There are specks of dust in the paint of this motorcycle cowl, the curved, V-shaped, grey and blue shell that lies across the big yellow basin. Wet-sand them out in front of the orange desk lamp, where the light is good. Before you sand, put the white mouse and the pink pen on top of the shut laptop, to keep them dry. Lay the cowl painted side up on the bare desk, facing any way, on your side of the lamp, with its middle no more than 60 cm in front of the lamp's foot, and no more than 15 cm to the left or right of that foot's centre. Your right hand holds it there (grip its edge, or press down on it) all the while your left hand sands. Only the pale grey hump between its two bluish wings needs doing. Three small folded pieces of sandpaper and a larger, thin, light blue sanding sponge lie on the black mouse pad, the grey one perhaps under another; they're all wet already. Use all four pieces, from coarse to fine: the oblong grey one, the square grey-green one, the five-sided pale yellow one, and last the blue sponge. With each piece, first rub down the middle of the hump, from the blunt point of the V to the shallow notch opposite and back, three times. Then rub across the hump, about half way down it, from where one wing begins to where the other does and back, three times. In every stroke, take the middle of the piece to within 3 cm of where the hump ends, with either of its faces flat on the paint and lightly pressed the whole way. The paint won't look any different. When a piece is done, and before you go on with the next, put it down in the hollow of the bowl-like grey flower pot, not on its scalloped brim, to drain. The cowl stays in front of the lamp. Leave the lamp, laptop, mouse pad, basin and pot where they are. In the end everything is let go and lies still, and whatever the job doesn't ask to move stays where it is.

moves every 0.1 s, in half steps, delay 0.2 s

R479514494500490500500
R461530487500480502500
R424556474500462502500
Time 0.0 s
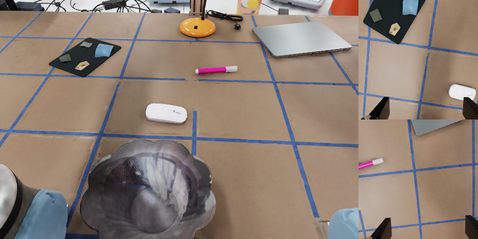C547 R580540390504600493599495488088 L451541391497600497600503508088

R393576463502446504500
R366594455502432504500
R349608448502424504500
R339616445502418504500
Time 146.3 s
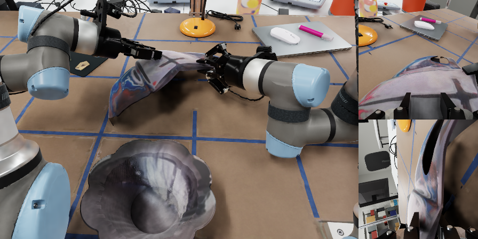C547 R517599390439534571513593466022 L488595398582544537550477417039

R502504500 L477506486503500494490
R502504500 L477506486
R502504500 L479506488
R502504500 L481506488502500496490
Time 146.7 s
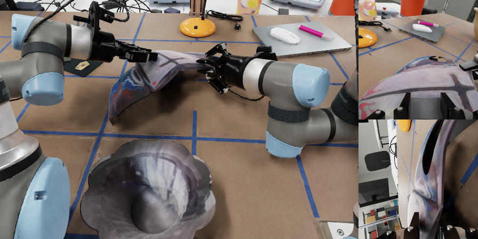C547 R517599390439534571513593466022 L486595397583541537549478416039

R502504500 L481506490
R502504500 L483506491
R502504500 L485506491
R502504500 L485504493500500498490
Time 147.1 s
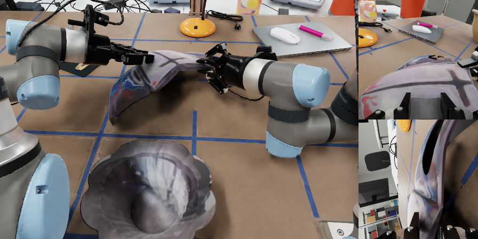C547 R517599390439534571513593466022 L484596395584539538548478415039

R502504500 L487504493
R502504500 L487504493
R502504500 L490504495
R502504500 L490502495
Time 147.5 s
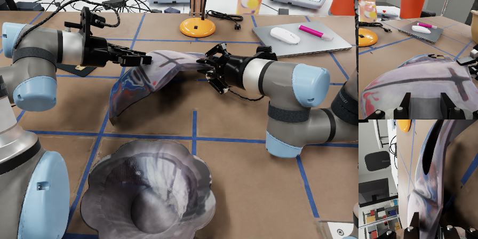C547 R517599390439534571513593466022 L482596394584538538548477415039

R502504500 L490502495500500498490
R502504500 L490502497
R502504500 L492502497
R502504500 L492502497
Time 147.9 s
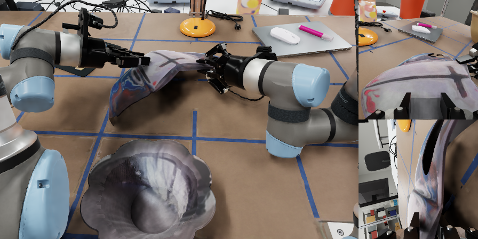C547 R517599390439534571513593466022 L481596394585538538548477415039

R502504500 L492502497
R502504500 L492502497
R502504500 L492500497
R502504500 L492500497
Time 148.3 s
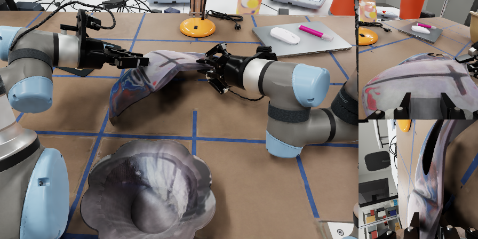C547 R517599390439534571513593466022 L480597393585537537548477415039

R502504500 L492500497
R502504500 L492500497500500498490
R502504500 L494500499
R502504500 L496500498
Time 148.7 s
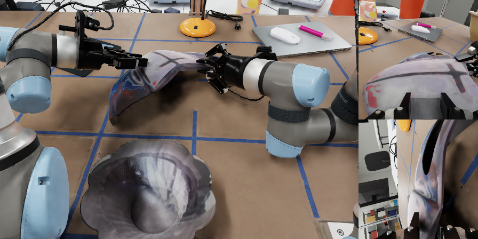C547 R517599390439534571513593466022 L479597393585537537548476415039

R502504500
R502504500
R502504500
R502504500
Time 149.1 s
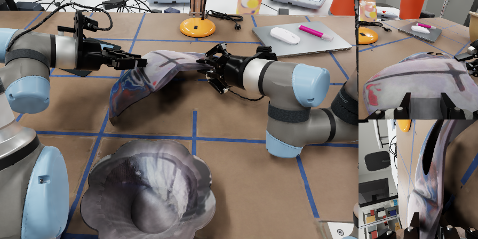C547 R517599390439534571513593466022 L479597392585537537547476415039

R502504500
R502504500
R502504500 L500502500
R502504500
R502504500
R502504500
R502504500
R502504500 L502500502
R502504500 L504498504
R502504500 L511496507500500502490
R502504500 L517494513
R502504500 L521494514500500504490
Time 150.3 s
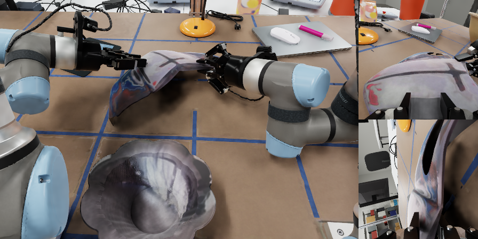C547 R517599390439534571513593466022 L479597393585536538548476415039

R502504500 L525494516
R502504500 L528496518499500506490
R502504500 L527498516
R502504500 L527498516499500506490
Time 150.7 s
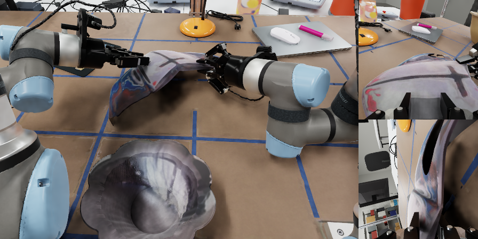C547 R517599390439534571513593466022 L481596394585537538548477415039

R502504500 L529500516499498506490
R502504500 L525500512499498506490
R502504500 L529500516497498508490
R502504500 L536498521495498510490
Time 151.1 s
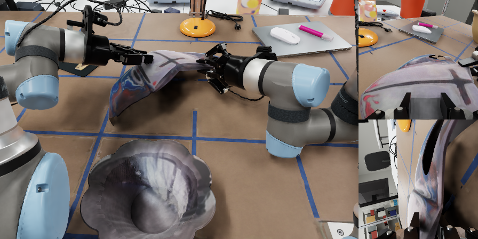C547 R517599390439534571513593466022 L483596395584539538548477415039

R502504500 L532500517495500508490
R502504498 L529500516495500508490
R502504498 L536498519491498513490
R502504498 L540498523489498515490
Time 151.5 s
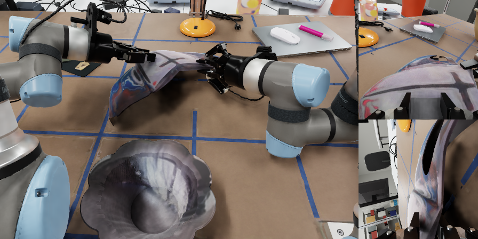C547 R517599390439534571513593466022 L485596397583541538549478416039

R502504500 L540498521489498517490
R502504500 L542498521488498519490
R502504500 L500500500500500500490
R502504500
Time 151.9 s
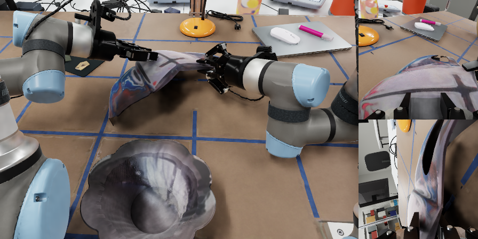C547 R517599390439534571513593466022 L486596398582543538550477416039

R502504498 L485492491
R502504498 L481492490503500494490
R502504498 L481492490503500494490
R502504498 L487494493
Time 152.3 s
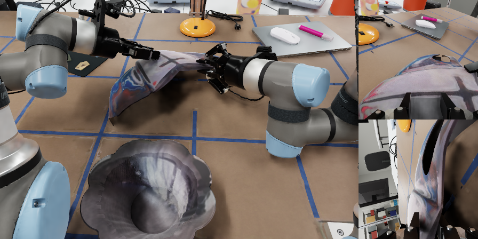C547 R517599390439534571513593466022 L487595399581545537551477417039

R502504500 L494494497
R502504500 L498496498
R502504500
R502504498
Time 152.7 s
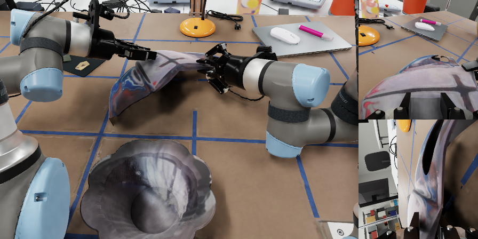C547 R517599390439534571513593466022 L485595398582543538550477417039

R502504498
R502504498
R502504498
R502504498
R502504500 L492484505
R502504500 L485466509
R502504500 L464470529503496508490
R502504498 L444480549505490512490
R502504498 L412504578510482521490
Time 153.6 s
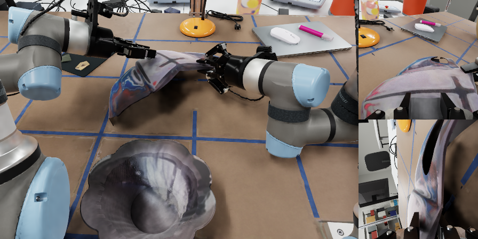C547 R517599390439534571513593466022 L485593398582543538550477417039

R502504498 L388522602512476529490
R502504498 L371540617513472533490
R502504498 L364554626513470535490
R502504498 L381578608512474529490
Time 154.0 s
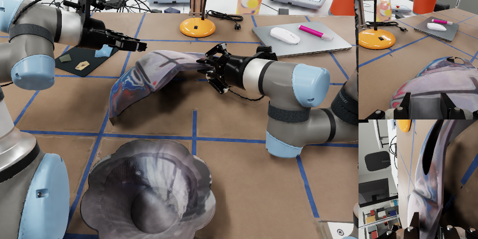C547 R517599390439534571513593466022 L476592406576548544557484419039

R502504500 L399600591510478525490
R502504500 L431608560507484517490
R502504500 L455610538505490510490
R502504498 L476592520502494506490
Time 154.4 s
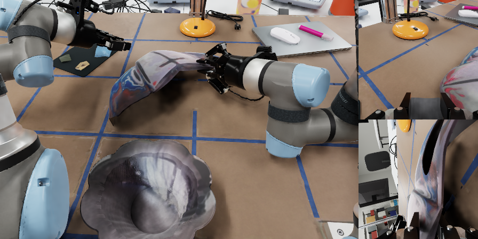C547 R517599390439534571513593466022 L461600419564554555567496425039

R502504498 L487576509
R502504498 L492554505
R502504498 L496540502
R502504498 L496530500
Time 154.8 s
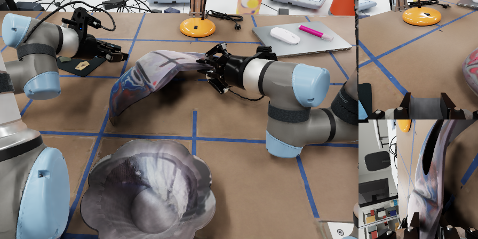C547 R517599390439534571513593466022 L458611423560555557569500428039

R502504500 L498524500
R502504500 L498518500
R502504500 L498512500
R502504498 L498508500
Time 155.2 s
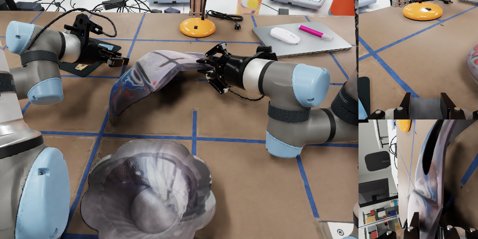C547 R517599390439534571513593466022 L457615423560555558569500428039

R502504498 L498506500
R502504498 L498504500
R502504498 L498504500
R502504498
R502504498
R502504500
R502504500
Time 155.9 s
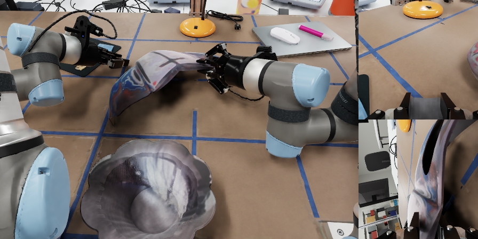C547 R517599390439534571513593466022 L457616423560556558569500428039

R502504500
R502504498 L502500500500500500514
R502504498 L504500502500500500511
R502504498 L504502502500500500511
R502504498 L506502503500500500511
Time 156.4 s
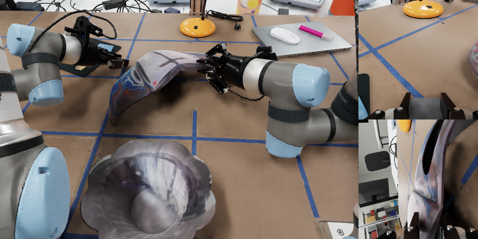C547 R517599390439534571513593466022 L457617423560556558569500428039

R502504498 L508502503500500500509
R502504500 L508502503
R502504500 L508504503
R502504500 L508502501
